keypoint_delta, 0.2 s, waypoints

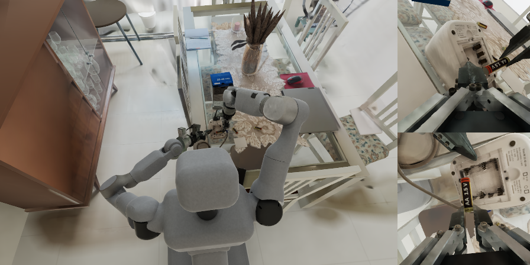R 121 1070 676, -8 100 -3, 6 3 100, 14. L 51 1088 694, 71 36 61, 70 -47 -54, 0. Camera 1143, -2 85 53, 100 3 0

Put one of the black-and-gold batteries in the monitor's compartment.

R489512504505500511504499483 L499506500499504500499504500
